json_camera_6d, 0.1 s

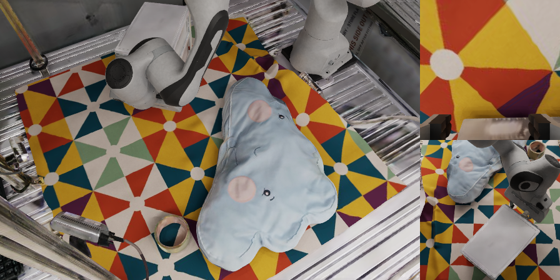R -173 -112 998, 11 13 99, -97 -20 14, 71. Camera 869, 1 -50 -87
{"arm": {"position": [-0.173, -0.112, 0.998], "rotation": [-0.220, 0.970, -0.103, -0.969, -0.205, 0.136], "gripper": 0.071}}

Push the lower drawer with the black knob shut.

{"arm": {"position": [-0.167, -0.125, 0.996], "rotation": [-0.213, 0.972, -0.098, -0.973, -0.201, 0.112], "gripper": 0.072}}
